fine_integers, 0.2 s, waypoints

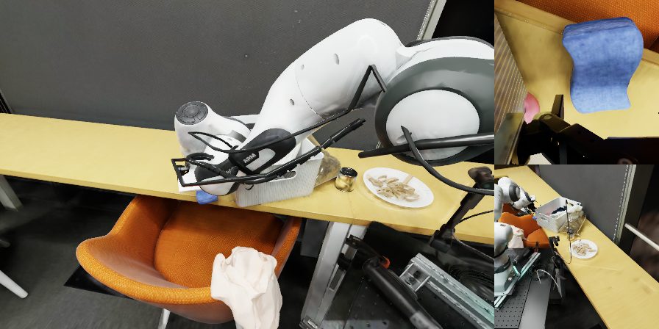R 830 -8 51, 35 -29 -89, 61 79 -2, 88. Camera 309 389 548, 53 -64 -55, -76 -65 3
82974,-778,5059,8541,25519,-2372,8760

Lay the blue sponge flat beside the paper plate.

82219,-677,5056,8662,25724,-2419,8734
